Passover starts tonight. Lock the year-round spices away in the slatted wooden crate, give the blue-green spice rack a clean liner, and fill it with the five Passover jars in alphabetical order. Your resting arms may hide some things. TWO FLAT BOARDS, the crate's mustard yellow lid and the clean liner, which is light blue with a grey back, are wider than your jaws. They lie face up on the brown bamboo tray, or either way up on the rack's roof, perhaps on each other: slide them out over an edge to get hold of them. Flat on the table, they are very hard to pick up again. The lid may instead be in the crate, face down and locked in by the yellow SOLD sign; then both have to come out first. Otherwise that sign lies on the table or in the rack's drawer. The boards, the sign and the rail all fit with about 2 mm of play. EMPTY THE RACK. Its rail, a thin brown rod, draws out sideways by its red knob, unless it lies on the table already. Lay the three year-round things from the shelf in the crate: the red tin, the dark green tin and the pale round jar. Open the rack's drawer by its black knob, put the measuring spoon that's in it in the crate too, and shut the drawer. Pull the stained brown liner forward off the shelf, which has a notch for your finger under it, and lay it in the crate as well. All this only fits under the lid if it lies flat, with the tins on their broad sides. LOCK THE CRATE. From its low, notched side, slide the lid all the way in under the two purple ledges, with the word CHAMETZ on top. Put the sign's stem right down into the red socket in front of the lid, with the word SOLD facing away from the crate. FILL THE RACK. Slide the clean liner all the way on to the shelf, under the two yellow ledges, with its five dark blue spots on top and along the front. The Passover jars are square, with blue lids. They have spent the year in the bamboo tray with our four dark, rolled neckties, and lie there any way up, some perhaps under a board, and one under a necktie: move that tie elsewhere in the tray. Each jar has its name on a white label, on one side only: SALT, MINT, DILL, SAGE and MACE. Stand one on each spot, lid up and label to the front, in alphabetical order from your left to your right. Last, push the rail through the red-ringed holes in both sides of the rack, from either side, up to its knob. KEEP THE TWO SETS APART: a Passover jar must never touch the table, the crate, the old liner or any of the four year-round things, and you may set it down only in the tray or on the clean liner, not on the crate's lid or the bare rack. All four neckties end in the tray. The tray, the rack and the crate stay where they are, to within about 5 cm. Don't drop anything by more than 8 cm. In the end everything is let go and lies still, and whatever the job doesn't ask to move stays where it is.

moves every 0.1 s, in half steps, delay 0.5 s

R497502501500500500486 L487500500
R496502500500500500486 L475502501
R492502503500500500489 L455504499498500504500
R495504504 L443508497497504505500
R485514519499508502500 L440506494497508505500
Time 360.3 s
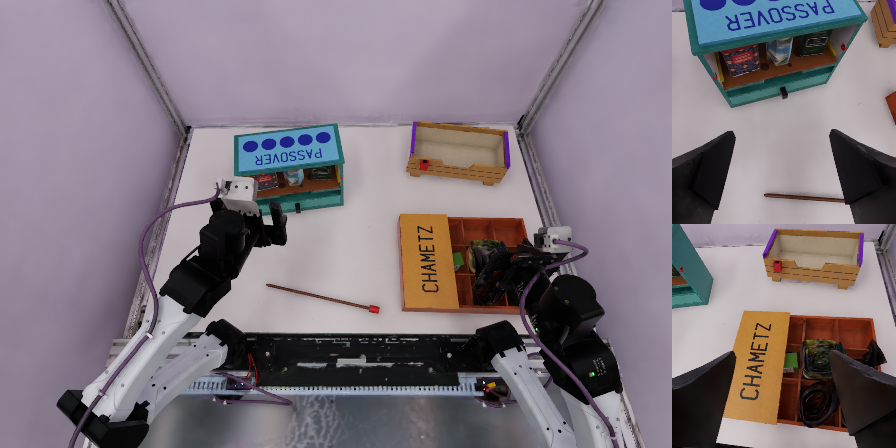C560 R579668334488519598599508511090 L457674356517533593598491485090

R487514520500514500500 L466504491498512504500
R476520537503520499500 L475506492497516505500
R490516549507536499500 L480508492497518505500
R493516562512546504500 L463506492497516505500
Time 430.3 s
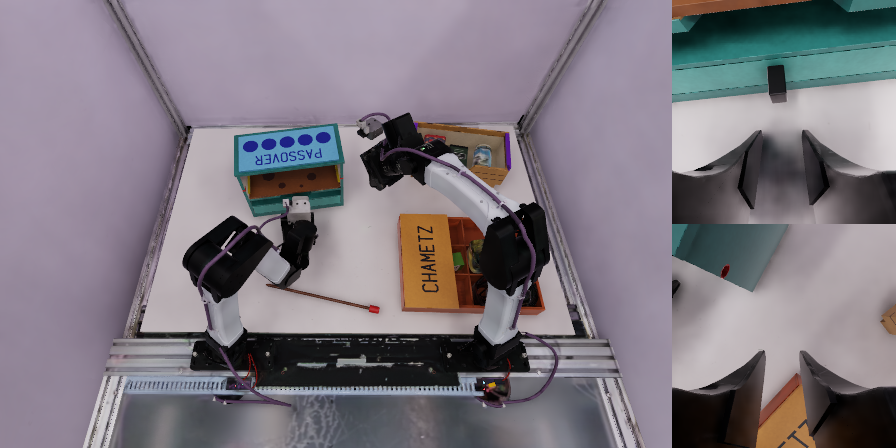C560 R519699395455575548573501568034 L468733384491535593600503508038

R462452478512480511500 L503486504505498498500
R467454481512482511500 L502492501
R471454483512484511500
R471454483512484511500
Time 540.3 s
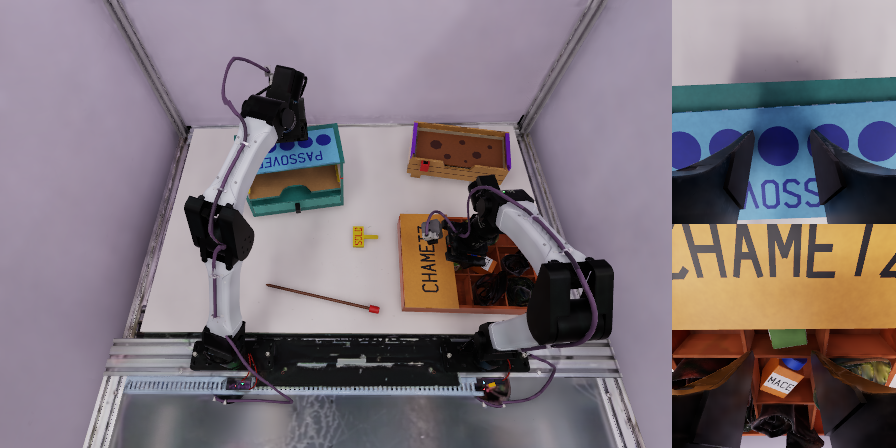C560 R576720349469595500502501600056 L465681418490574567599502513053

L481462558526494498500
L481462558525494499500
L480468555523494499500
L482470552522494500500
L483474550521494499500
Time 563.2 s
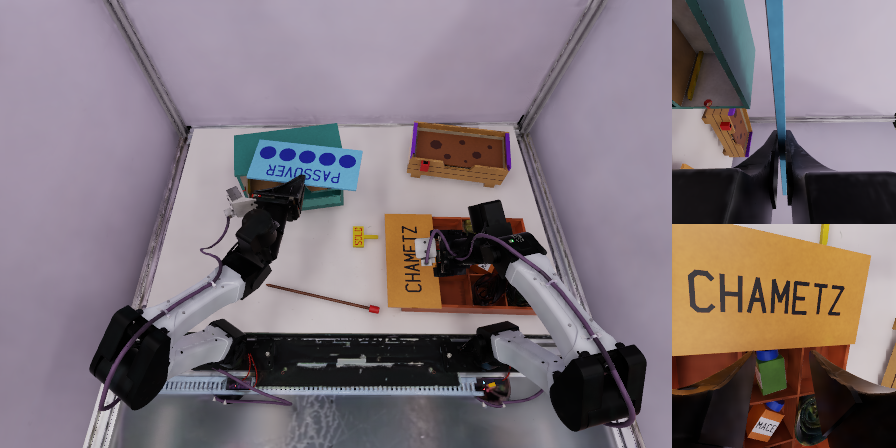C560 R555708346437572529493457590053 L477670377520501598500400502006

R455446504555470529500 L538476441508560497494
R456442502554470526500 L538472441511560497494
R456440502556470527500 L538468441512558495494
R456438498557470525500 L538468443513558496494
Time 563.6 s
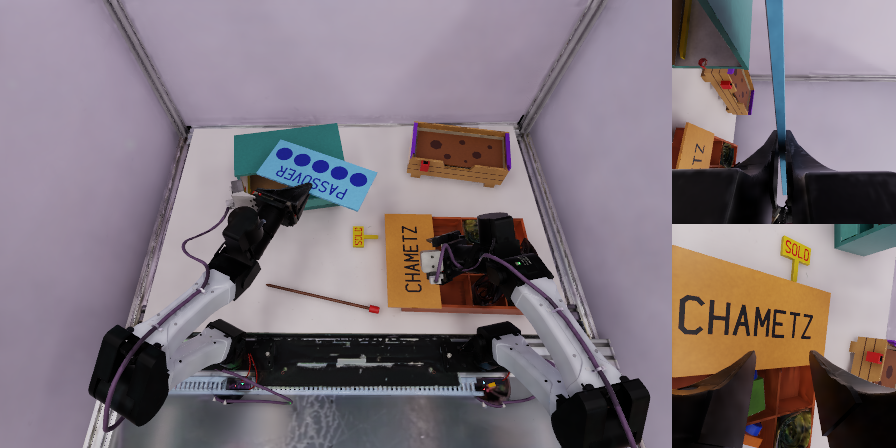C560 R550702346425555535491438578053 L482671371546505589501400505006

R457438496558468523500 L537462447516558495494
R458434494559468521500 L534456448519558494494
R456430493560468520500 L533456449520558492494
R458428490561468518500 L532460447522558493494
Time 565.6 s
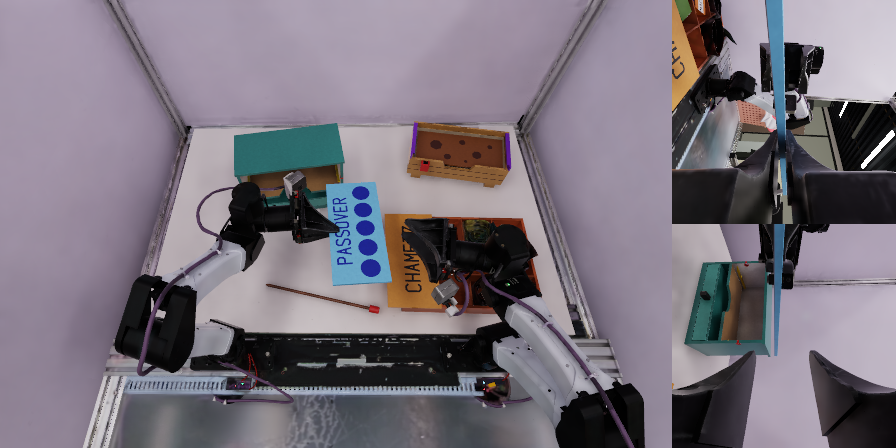C560 R533672343401501516499400501053 L499674345600503506502400509006

R503508504 L507484499513500497494
R503508504 L507486499513500497494
R501508503 L504488500511500497494
R501504503 L502492501508498497494
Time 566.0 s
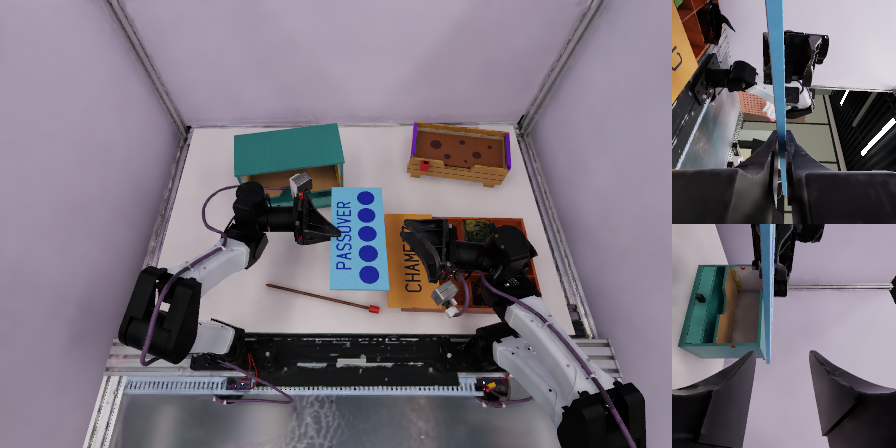C560 R532671342401500515499400498053 L499674343600502501502400507006

R502504501 L501494503505498498494
R500504500
hold
hold
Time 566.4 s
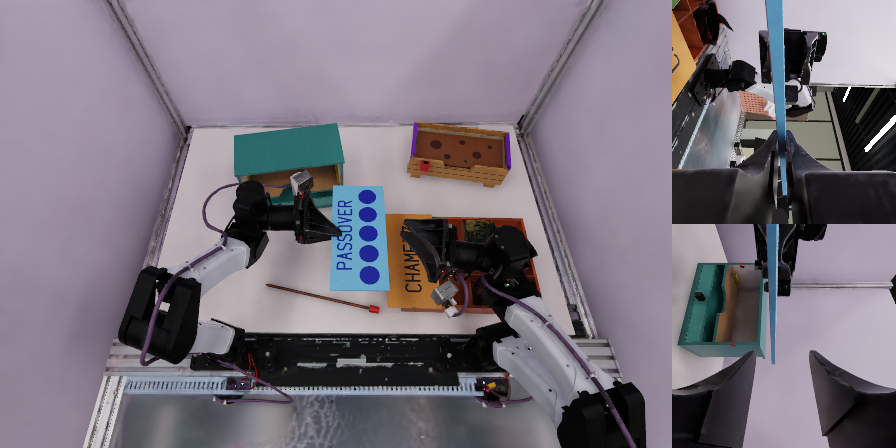C560 R532671343401500516499400498053 L500673343600501500501400504006

hold
hold
R482502500
R464502499
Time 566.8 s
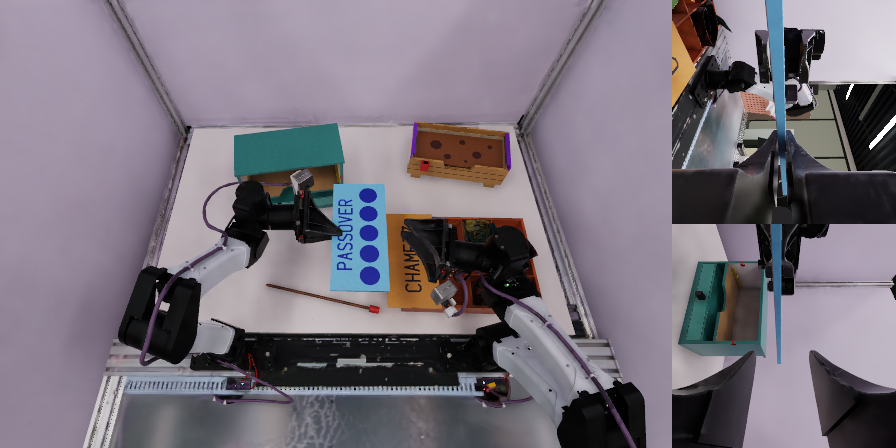C560 R532672343401500516499400498053 L500672343600500500500400502006

R454502498499502502500
R457498505
R469488511505510503500
R484484514504510505500
R487480511506508505500
R488478510508506506500
R483478507506504505500
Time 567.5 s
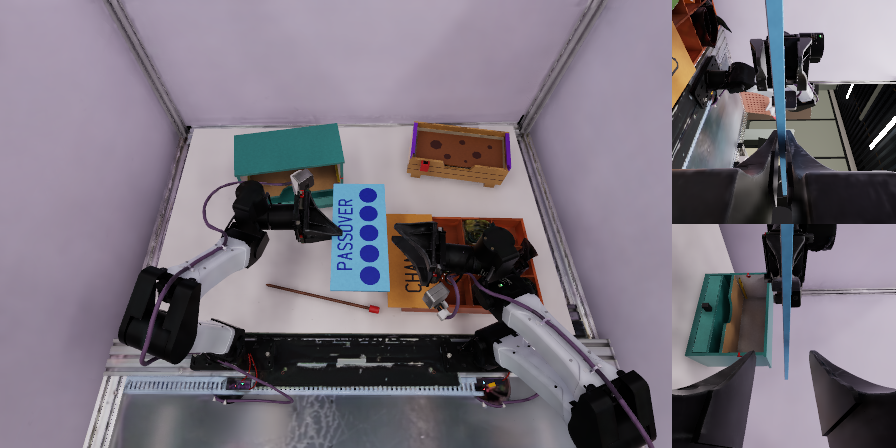C560 R525674341401503513498400502053 L500672343600500500500400501006

R480476503506504505500
R482474504506504505500
R487470504508504506500
R490468506510504507500
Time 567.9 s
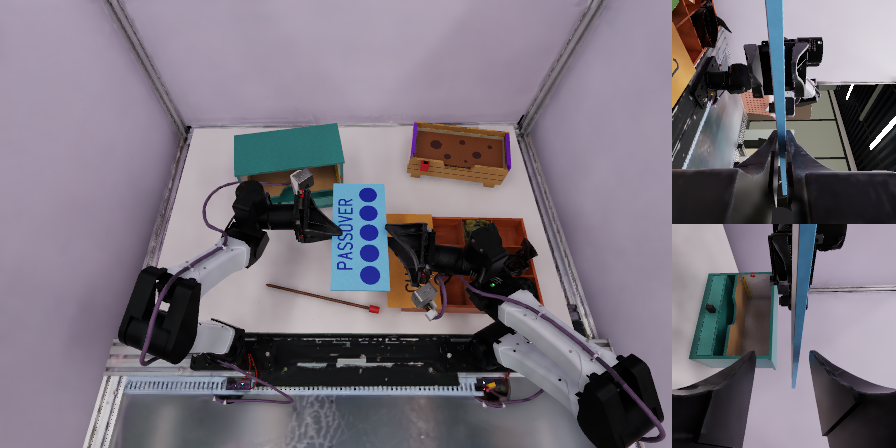C560 R522676342401503516497400503053 L500672343600500500500400501006

R495466506510504507500
R495464504510502507500
R498464504510500507500
R498464504510500507500
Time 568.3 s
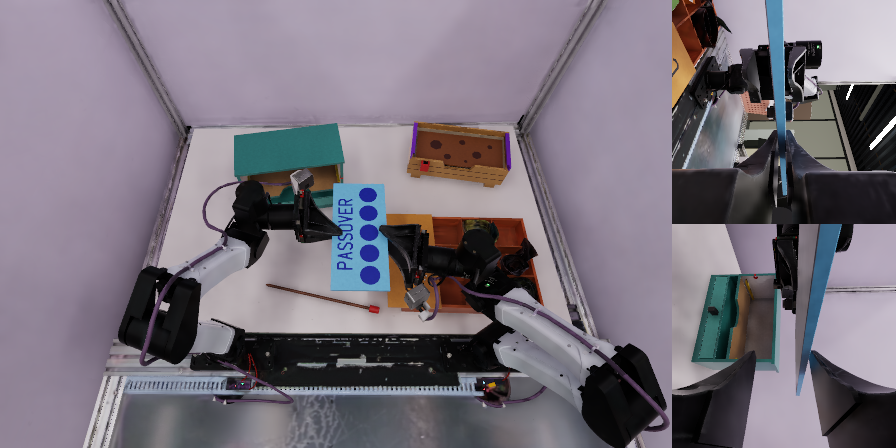C560 R519677342401505516496400504053 L500672343600500500500400501006

R498464504510500507460
R496464503510500507460
R499468502508500506460
R499494502499500502485
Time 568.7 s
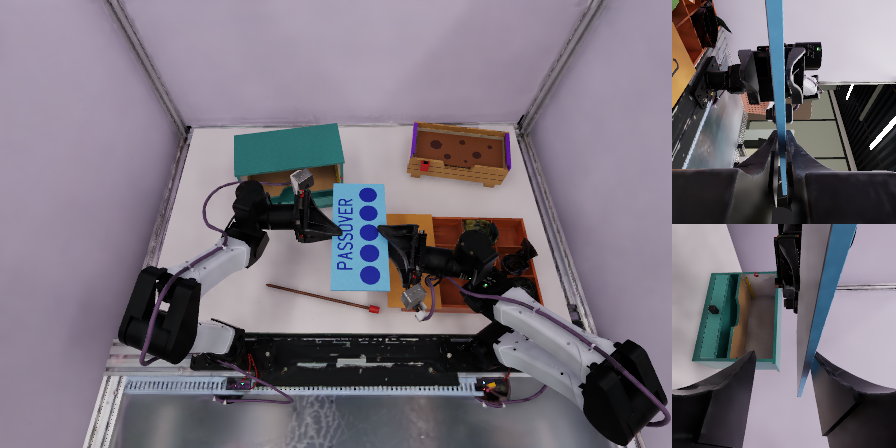C560 R519677342402505518496400504053 L500672343600500500500400501006

R500500500497500501492
R500502500498500499495
R500502500498500499495
R500502500498500499495
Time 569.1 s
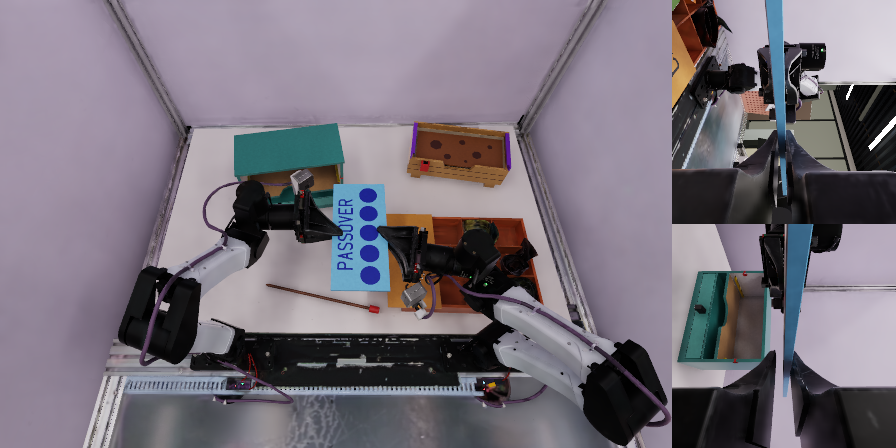C560 R519673342402501518499400498008 L500672343600500500500400502006

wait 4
L500498500498498499538
L500498500498498499538
L500500500498500499533
R500494500 L500506500
R500488500 L501512503
R500486500 L501512503
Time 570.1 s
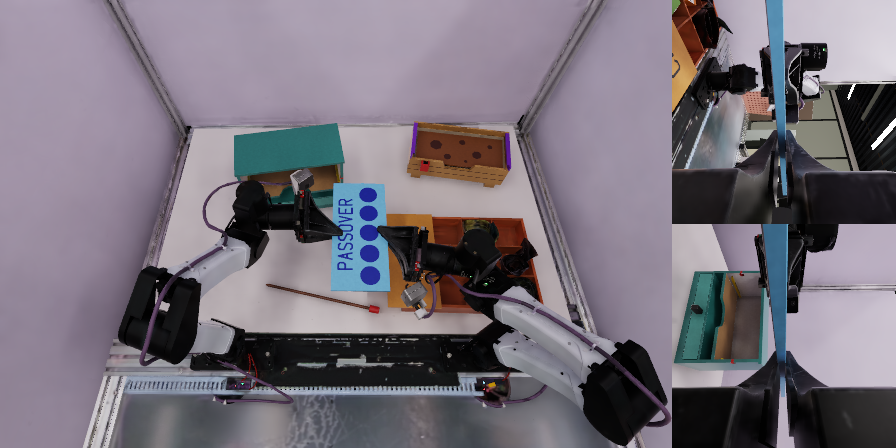C560 R519673343402500518499400499006 L500672343600500500500400501010

R500488500 L501514503
R500488500 L478514502
R500488500 L458514503
R500488500 L447512502496498503500
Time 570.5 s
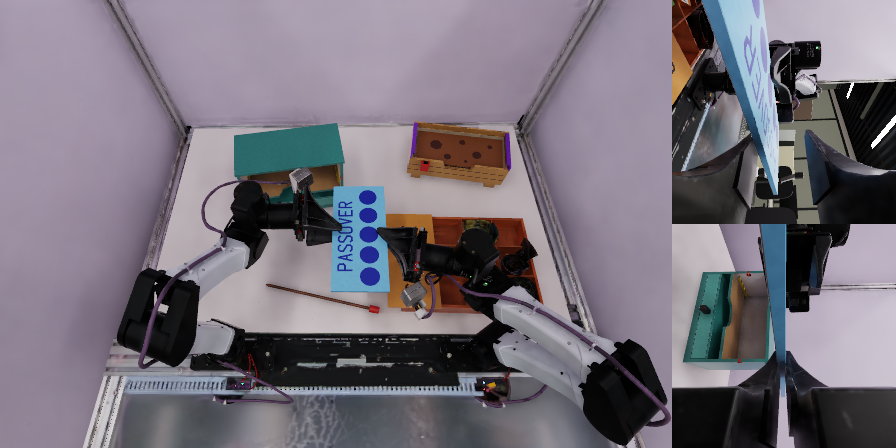C560 R519675343402503518498400502006 L500670343600499500499400500043

R500488500 L454512498
R500490500 L460514486
R500492500 L464514479496506503500
R500494500 L462516482496506503500
L464516486496504503500
L468516483496504503500
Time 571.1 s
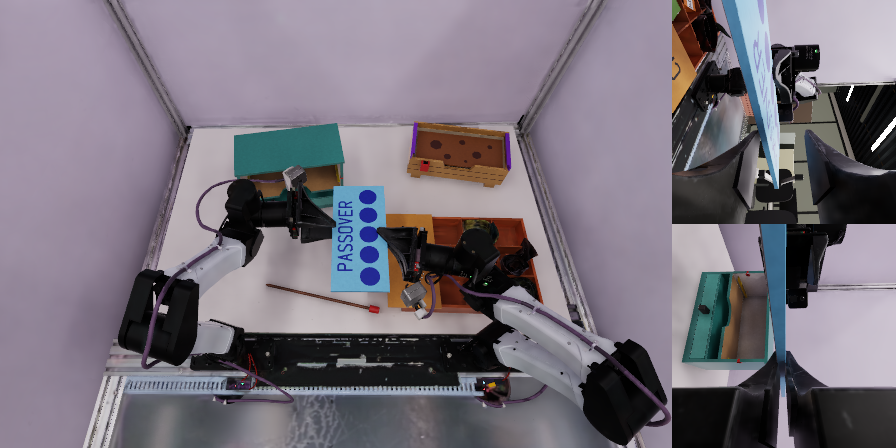C560 R519674343402502518498400501006 L495670345600499503499400500043

L471516483496504503500
L471516483496504503500
L473516484495504502500
L478516486495504502500
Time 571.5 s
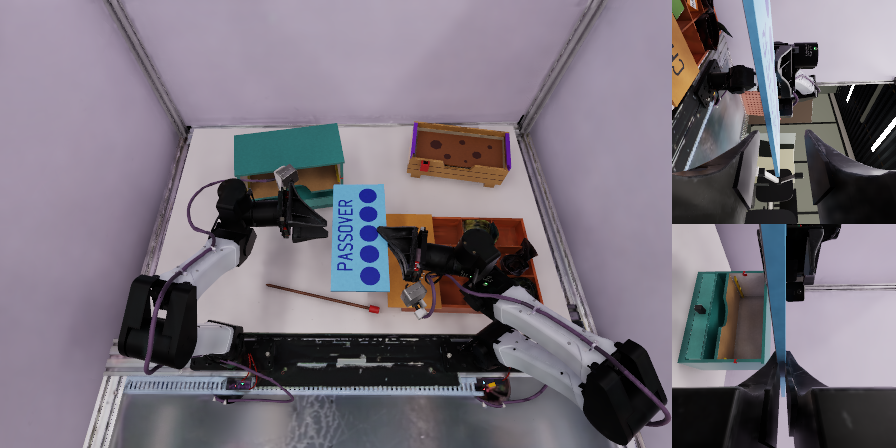C560 R519673343402501518499400500006 L491670345600499503499400499043

L483516485495504502500
L488516485495504502500
L489514486
L489514487
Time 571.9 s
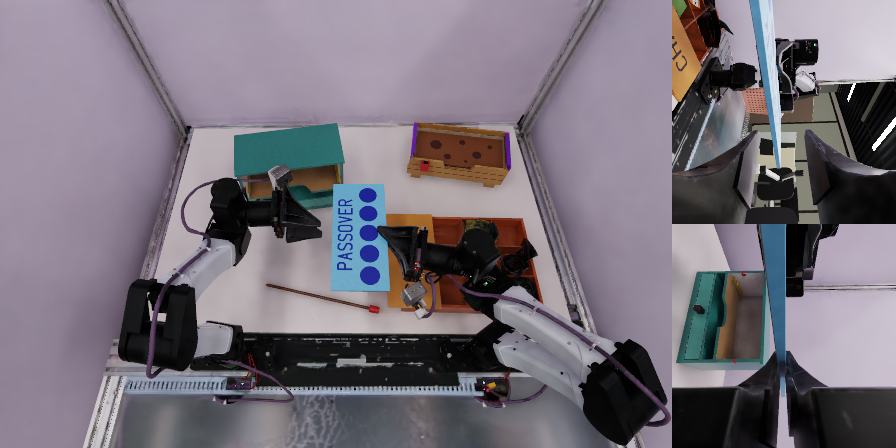C560 R519673343402501518499400500006 L488670345600500502500400499043

L490512488
L492512489
L495508493
L497506496
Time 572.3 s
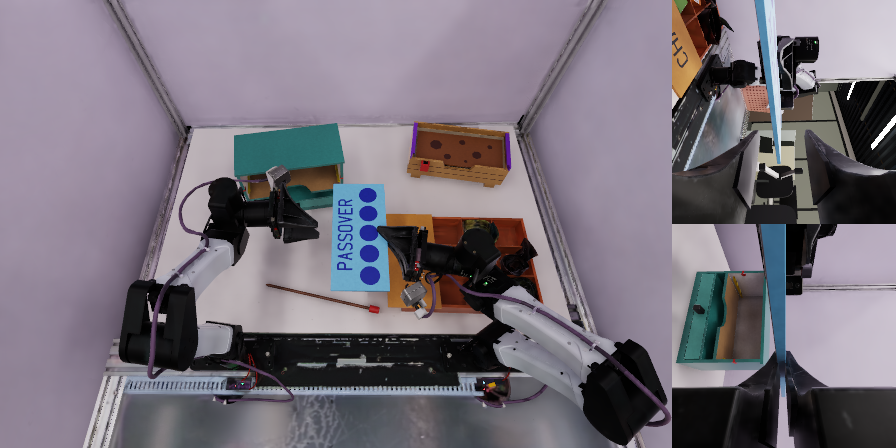C560 R519673343402501518499400500006 L487670344600500501500400500043

hold
hold
hold
hold
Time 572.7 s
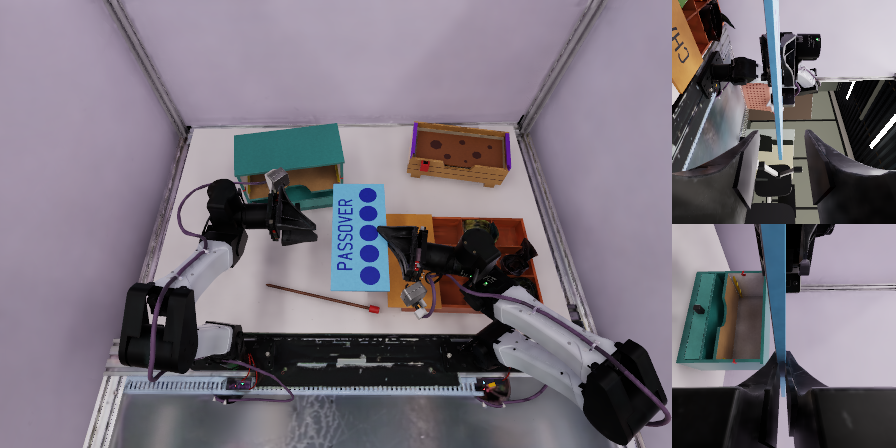C560 R519673343402501518499400500006 L486672343600500501500400501043

L490498502504498502500
L481498502508494506500
L476494503511492510500
L478488502515492515500
R481510493496514503495 L478486504519492519500
R463522488495530506495 L474496502519490524500
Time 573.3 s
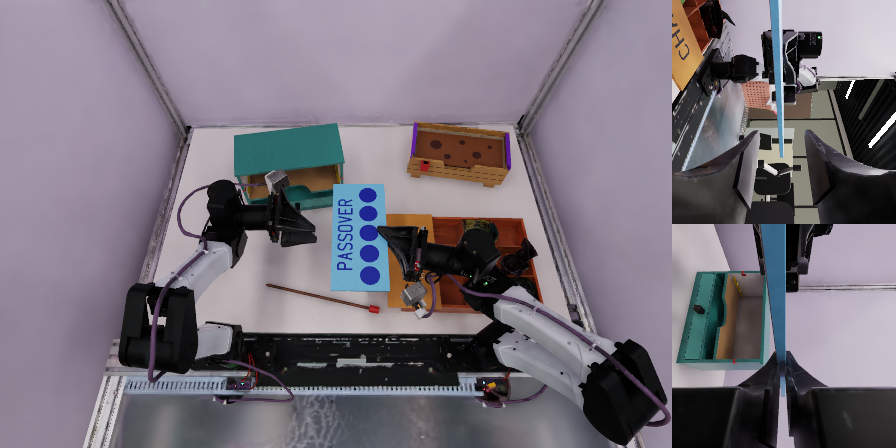C560 R519673343402501518499400500006 L486672343600500500500400501043

R448532487492544507495 L463502501523484530500
R455544504489556508495 L458504499525480535500
R466554534487570507495 L454504498529478540500
R476552551486576509495 L454502498531478541500
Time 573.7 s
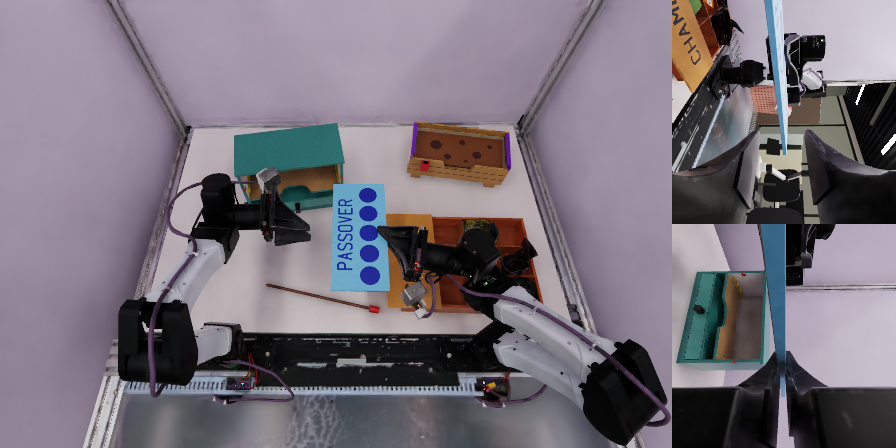C560 R518673343402501519499400500006 L482670344600505505505400494043

R480540555491578513495 L452496498534478543500
R483520554494576520495 L452492502536478543500
R477496553498574526495 L450490506536478543500
R473480552498572530495 L449488507536478543500
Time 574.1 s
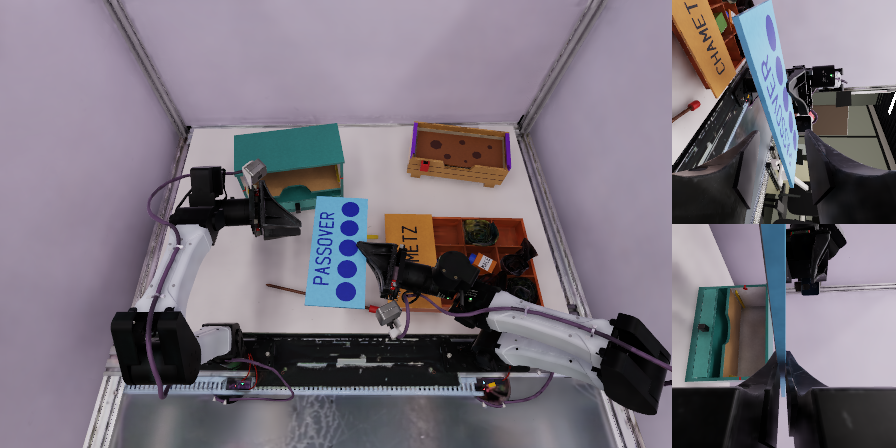C560 R505677334404501528500400504006 L476669345597517516519403483043

R474482550498570530495 L447488511536476543500
R474496545495568527495 L446486513536476543500
R474510545494566524495 L446484513536476543500
R475522543493564519495 L444480516537476542500
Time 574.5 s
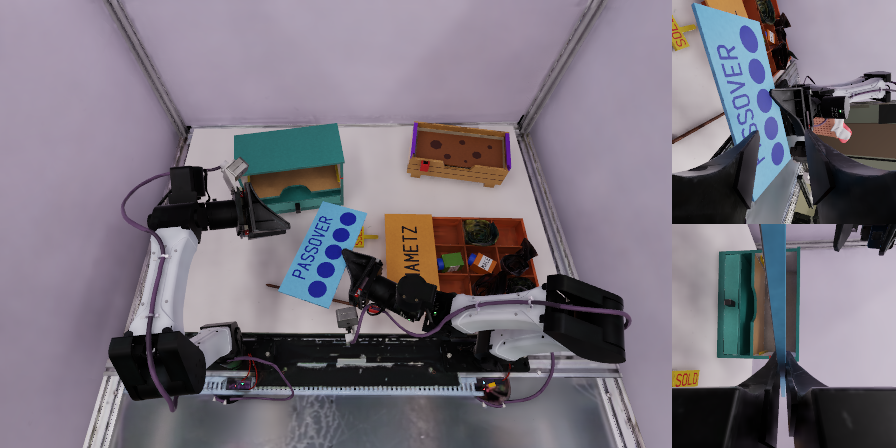C560 R497690339417508556496400509006 L469668345590530531539413470043

R474528545492562516495 L443480518537476542500
R473532544490560515495 L442478520537474542500
R471538548489560512495 L441476519539474543500
R469548551488558505495 L440472521541474544500
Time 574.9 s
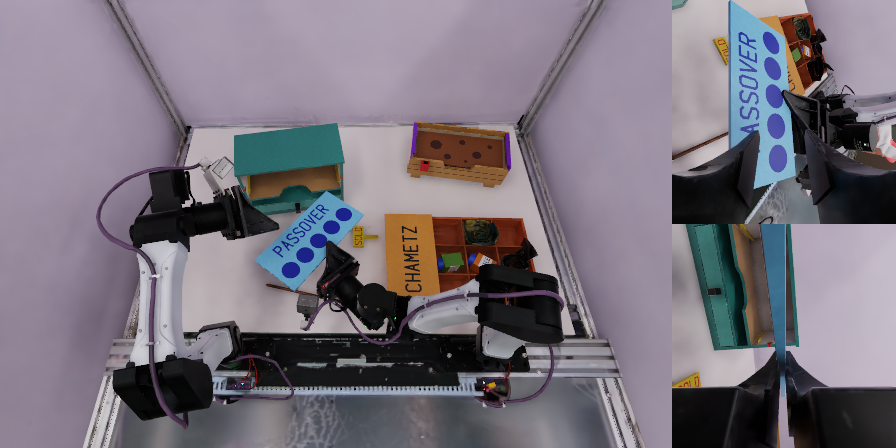C560 R488689345437501577509401509006 L462667345579539547558428462043

R472556558487556500495 L438470524542474544500
R477560558487552495495 L442470529540476541500
R490556554488544489495 L450476528533480533500
R506552553491534486495 L452480527527480530500
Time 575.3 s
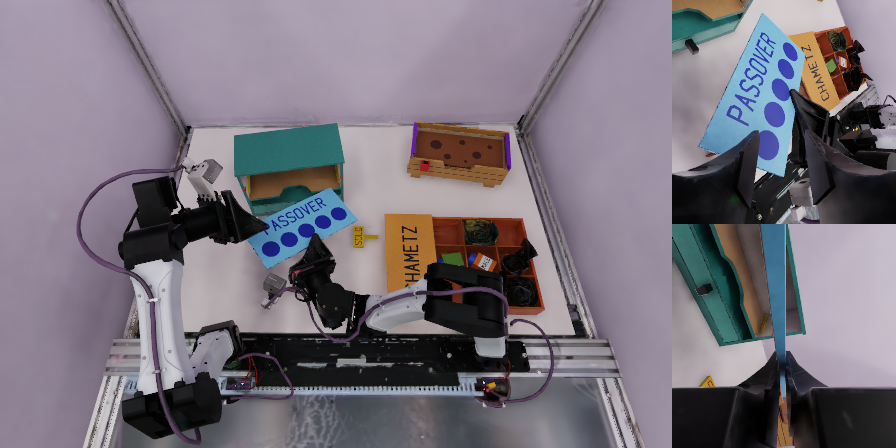C560 R480690352461498592523403508006 L455666345566544561574446459043

R514550548492522485495 L455486526525482526500
R514546543495514484495 L459488526521484524500
R508542540494510486495 L463486524520484522500
R507536531496508487495 L470486523517488515500
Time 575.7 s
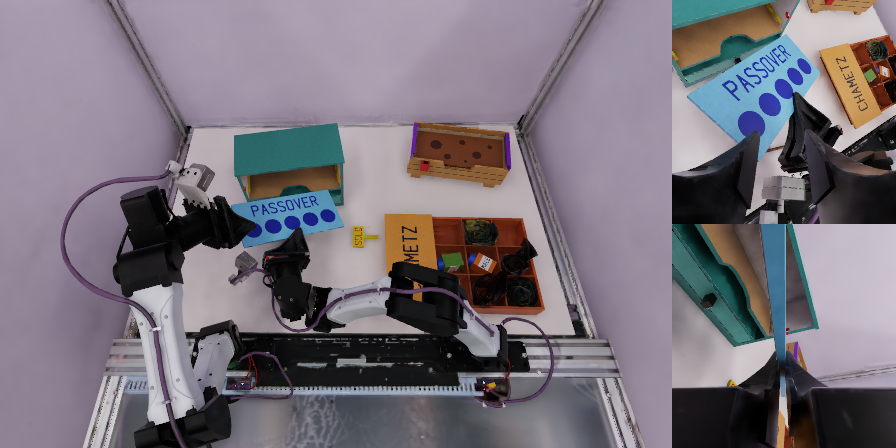C560 R471694359482501598532405506006 L449662346551542575586468459043

R508530520496506487495 L470484523517488515500
R510528512496504487495 L468484522517488515500
R511528510496504487495 L467484524519486516500
R511528510496504487495 L467484521519486519500
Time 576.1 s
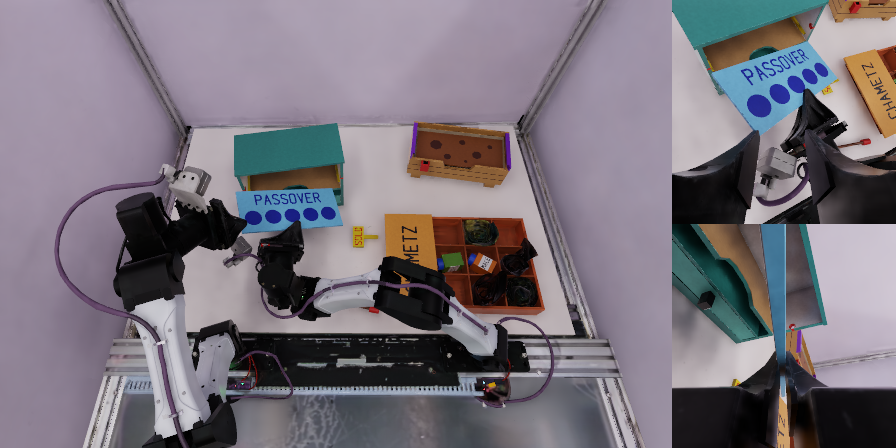C560 R471697365491503600531405505006 L445662346542540581591481462043

R511526510497504487495 L467482521521486520500
R509524509497504489495 L472480519517488515500
R508518506497502492495 L476482519512490511500
R505510503498502495495 L481484519510492507500
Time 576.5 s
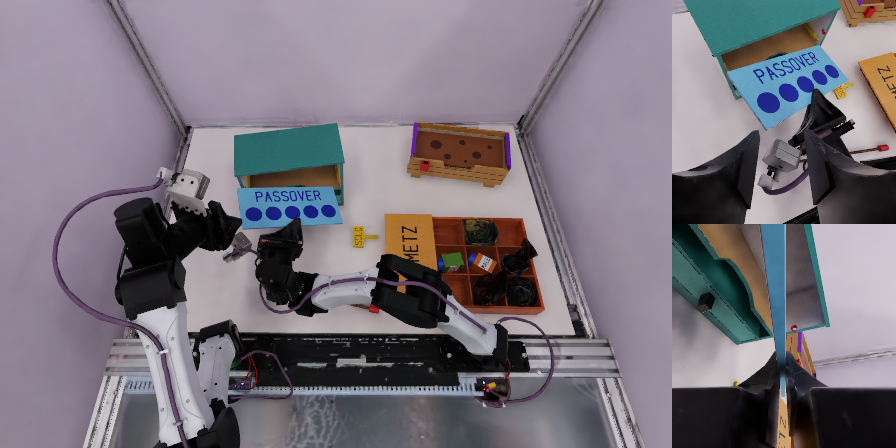C560 R471697366492503600531405506006 L442661347537537585593488465043

L484486519509494505500
L486486518507494504500
L487486516507494504500
L491488513505496503500
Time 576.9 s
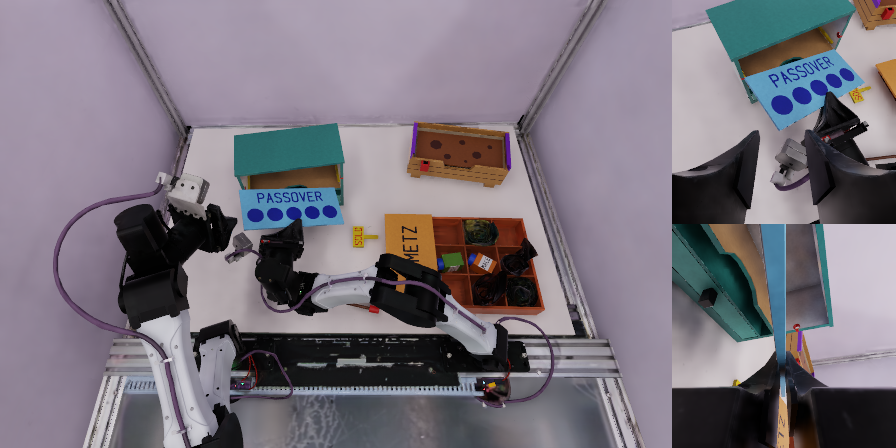C560 R472700367493505600527404507006 L440660347532534588594496468043

L494492511
L498494508
L500498504
hold
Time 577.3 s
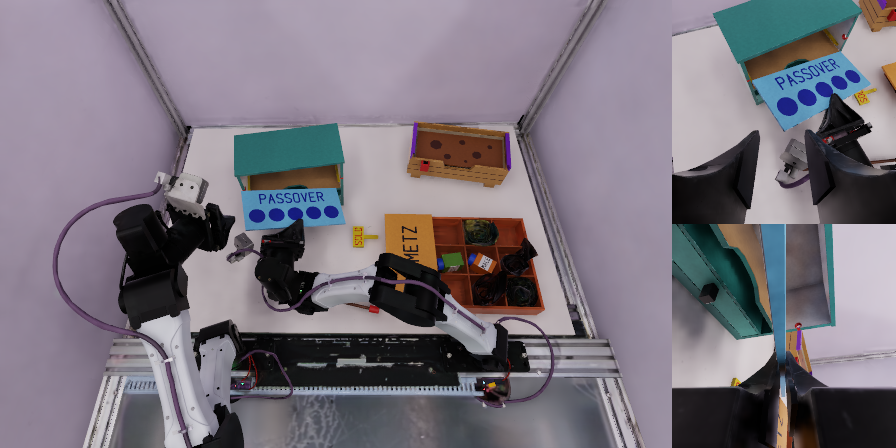C560 R472701367493505600526404507006 L439660348530533590595498469043

hold
L504496497
L504496497
L502496496
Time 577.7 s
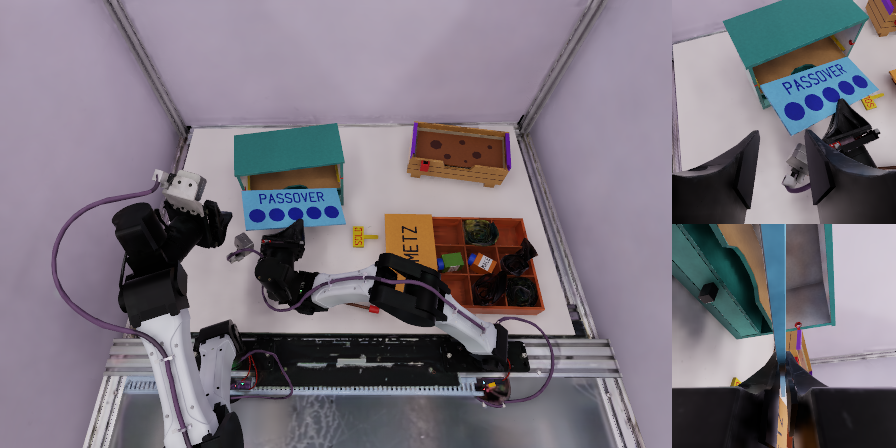C560 R472701367494505600526404507006 L438659350528532591596500471043

L502496496
L502496496
L504496497
L504496497
L502496496
L502496496
L502496496
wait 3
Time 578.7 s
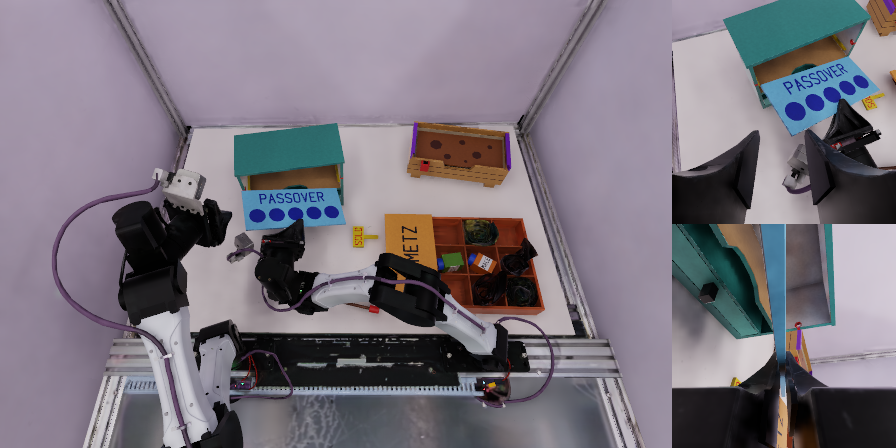C560 R472701367494505600526404507006 L437659350528532591596499471043

hold
hold
hold
hold
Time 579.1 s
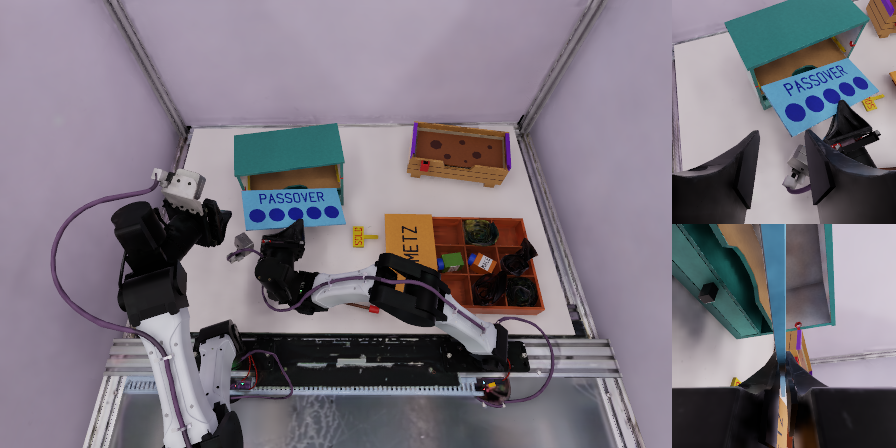C560 R472701367494505600526404507006 L438658350528531591596500471043

hold
R500500509
R498500517
R496500525
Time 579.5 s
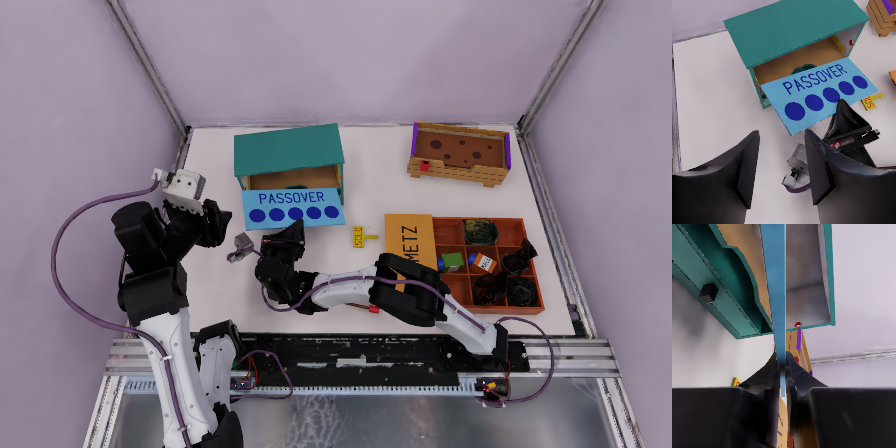C560 R472701367494505600526404507006 L438659349528532590596499470043

R494498533
R491500538
R490502542
R496506534
R503508524498496495495
R510508519498496495495
R517508515498496495495
R511508514498500495495
R502500517500504496495
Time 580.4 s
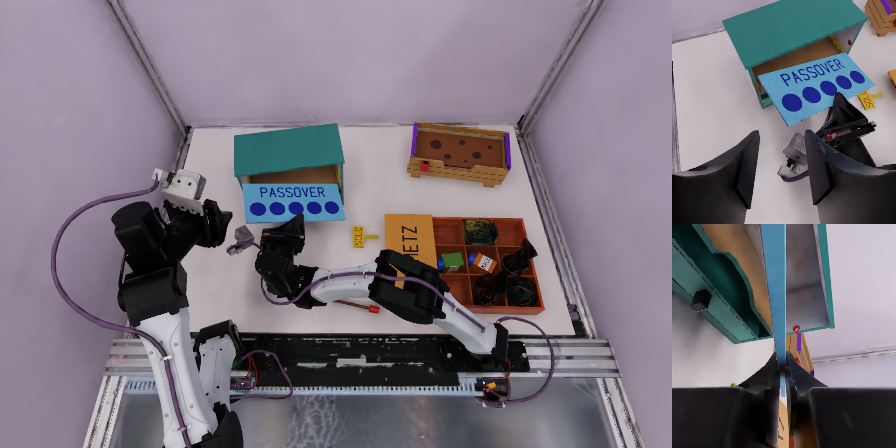C560 R472700372495505600529404506006 L438659349528532590595499470043

R490488520500508500495
R485488519500512500495
R488506514500512482495
R496532507501510464495
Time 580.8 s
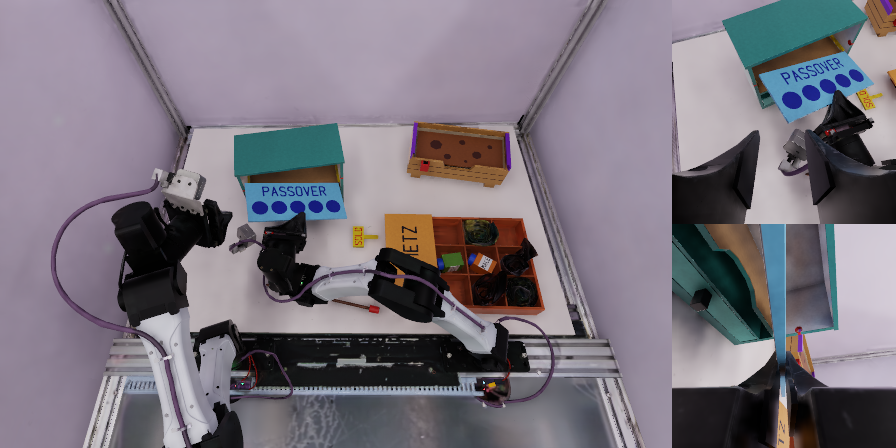C560 R474702373495506600526404507006 L438659349528532590595499470043

R504548502503508447495
R503548499504506441495
R499538497504502448495
R497526496505502455495
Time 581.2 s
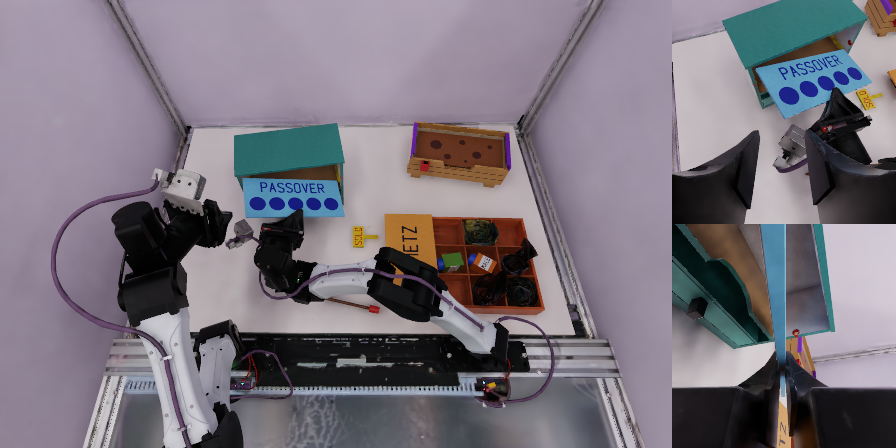C560 R471698374498504600532405504006 L438659349528532590595499470043

R496522498505500473495
R498524499503500481495
R498526499501500489495
R498518499501500494495
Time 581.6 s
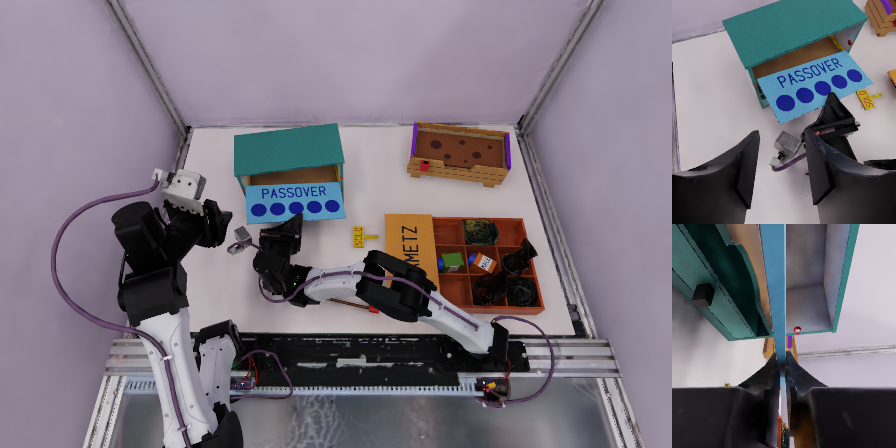C560 R472706374502503600509400503006 L438659349528532590595499470043

R498520499
R498524499
R498530499
R498532499498500495495
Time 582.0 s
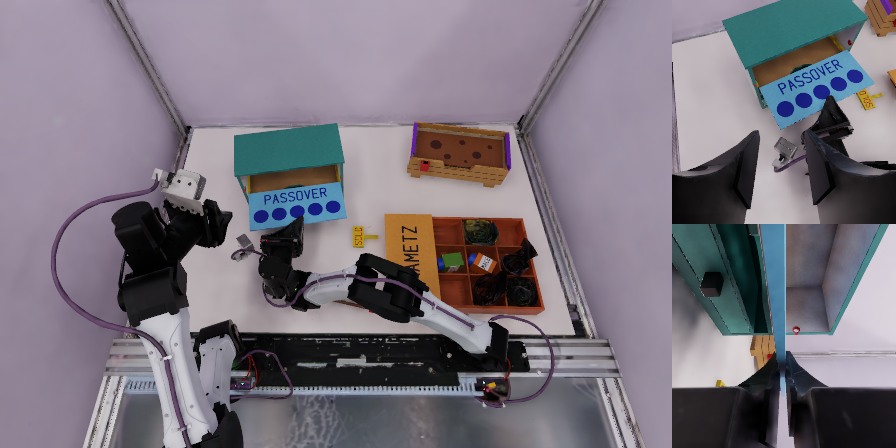C560 R472709374502501600499400501006 L438659349528532590595499470043

R497530501
R497522501
R497518501
R497514501
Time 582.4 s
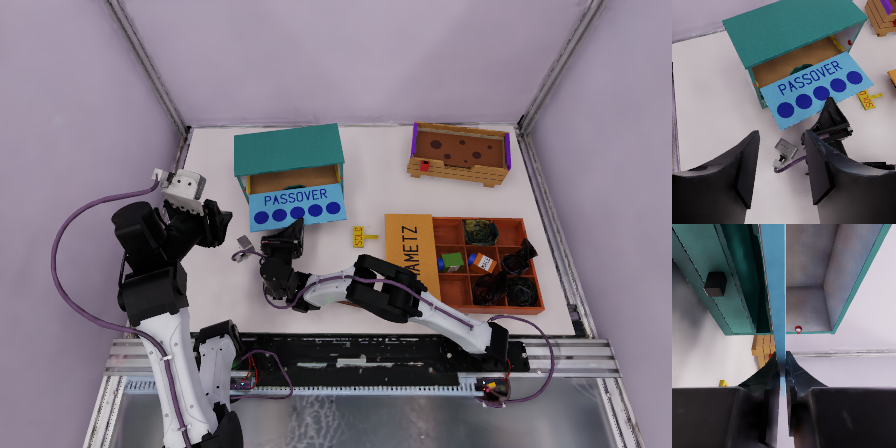C560 R472711374502500600500400500006 L438659349528532590595499470043

R497512501
R497512501
R496514500
R497512501
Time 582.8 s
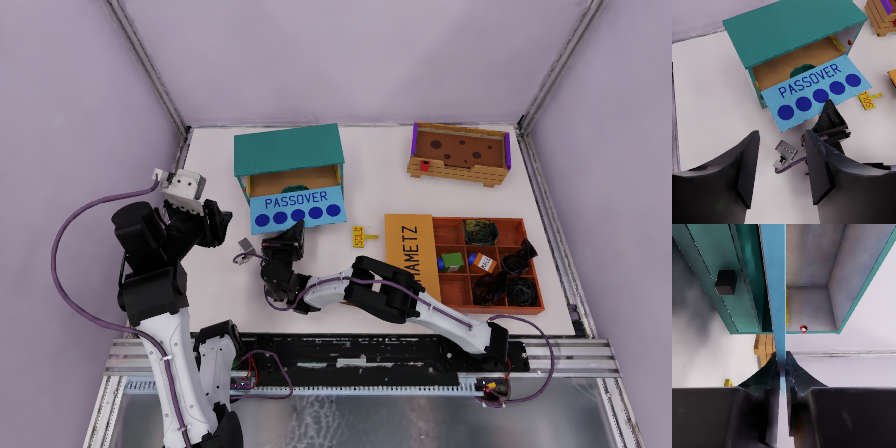C560 R472713373502500600499400500006 L438659349528532590595499470043

R497512501
R497510501
R497510501
R498510499
R498510499
R498510499
R499508502
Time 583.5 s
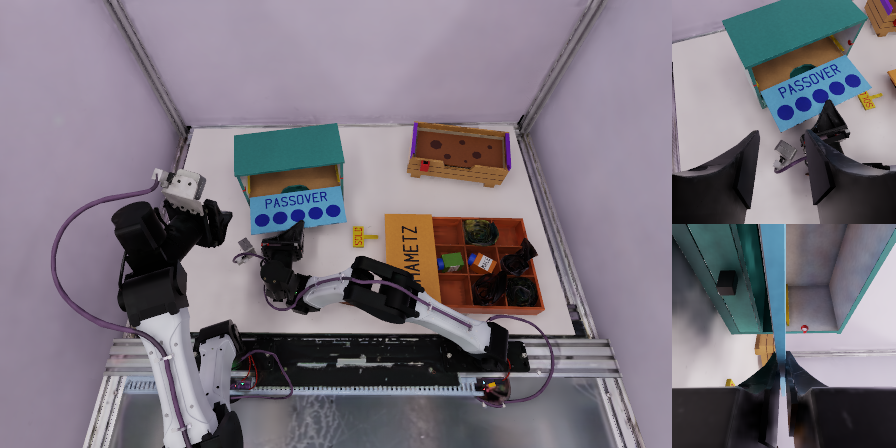C560 R472713373503500600499400500006 L438659349528532590595499470043

R500510500
R500508500
R500508500
R500508500
R500508500
R500508500
R500508500
R500508500
R500508500
R500506500
R500506500
R500508509
R500508518
R498508526
R496506529
R496504529
R497502532
R497502537499498497494
R498502539
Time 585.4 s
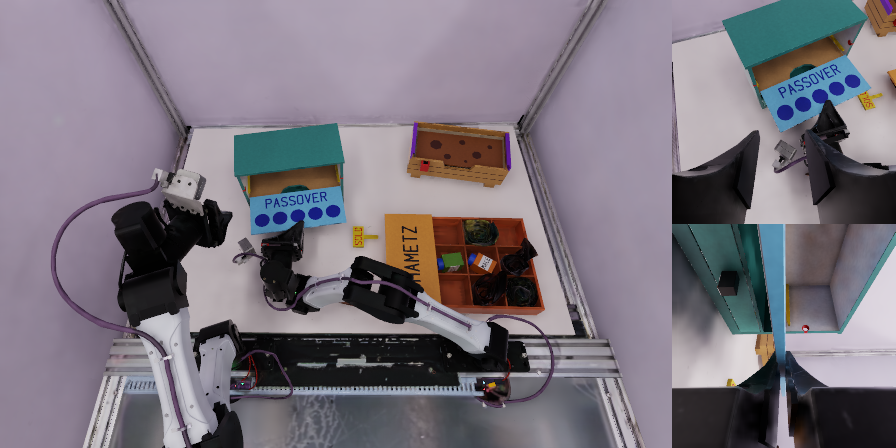C560 R471714374503500600500400500006 L438659349528532590595499470043

R499502542
R499502542
R500504543
R500504538
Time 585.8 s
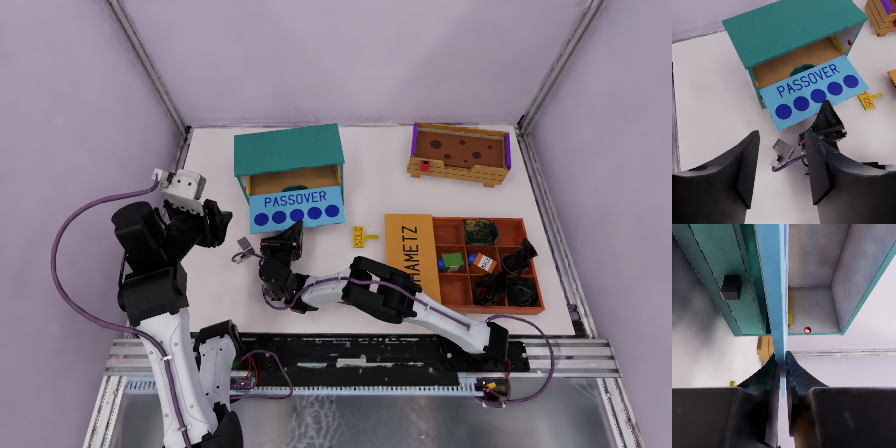C560 R470714375504500600500400500007 L438659349528532590595499470043

R502504535
R502504530
R502504530
R502504530
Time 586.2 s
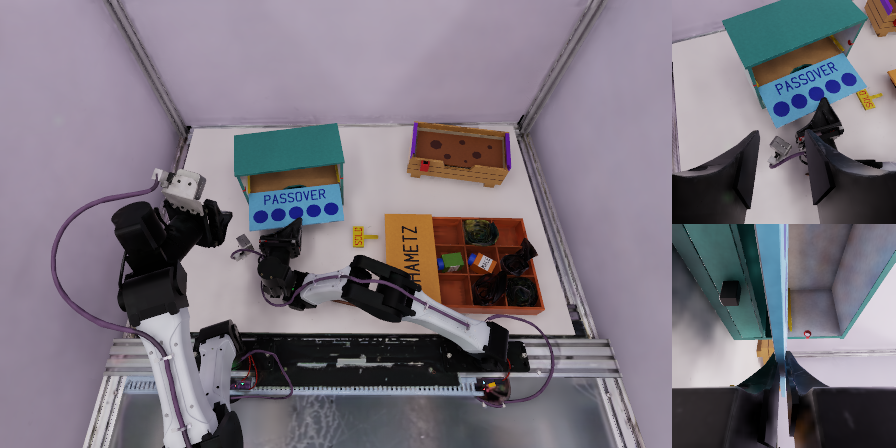C560 R470714377504500600500400500007 L438659349528532590595499470043

R503504529
R503504529
R501504528
R501500541498496499494
R500496552
R499494567
R497494575
R496496577
R496496577
R497498575
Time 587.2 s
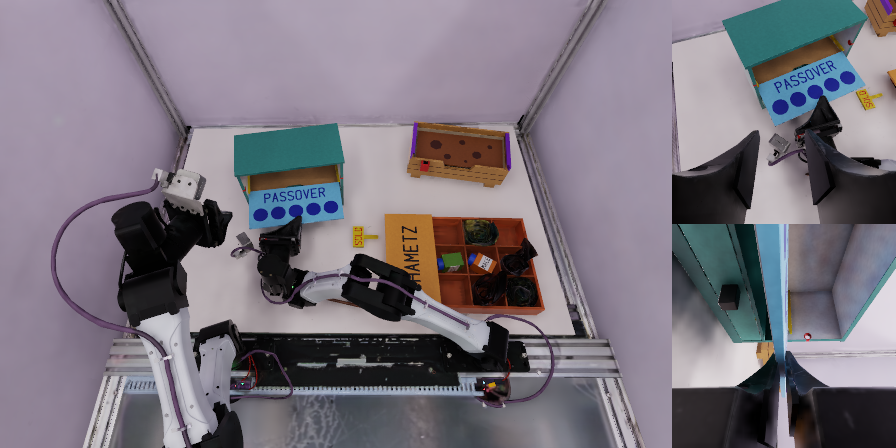C560 R470714378504500600500400500007 L438659349528532590595499470043

R497498575
R496498572
R497498566
R496498559
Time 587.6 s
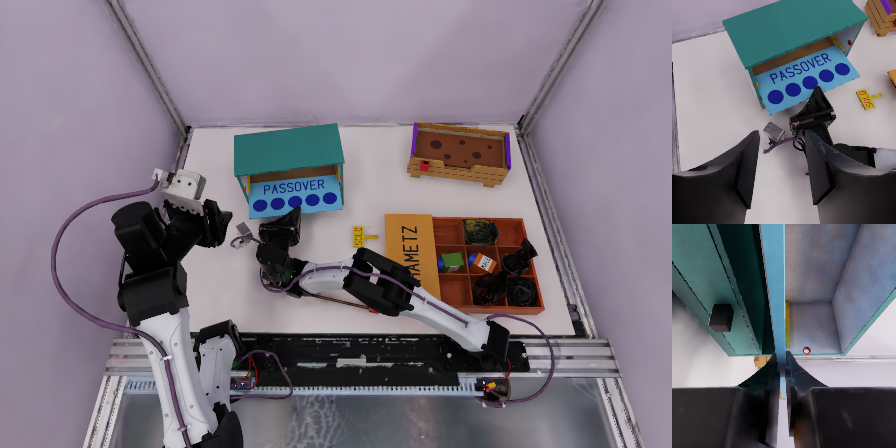C560 R469713386504501600499400501006 L438659349528532590595499470043

R499498545500494500495
R499498542500494500495
R499498540500494500495
R499498542
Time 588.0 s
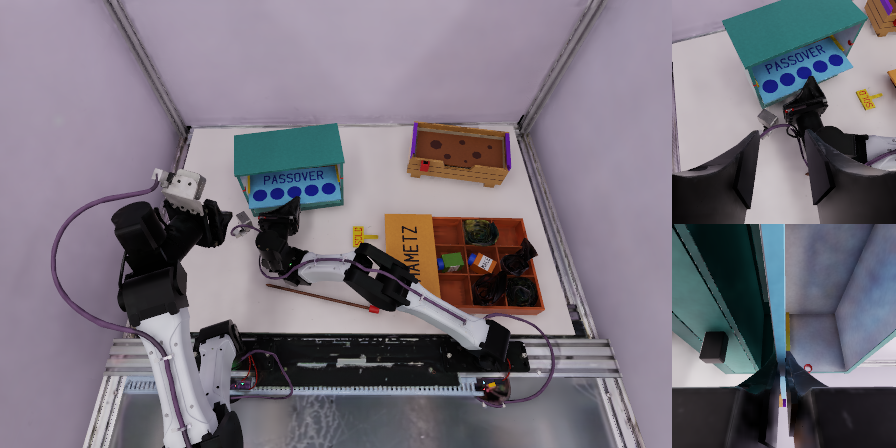C560 R468713394504501600499400501006 L438659349528532590595499470043

R498498544500494500495
R499498540
R499498536
R500496531
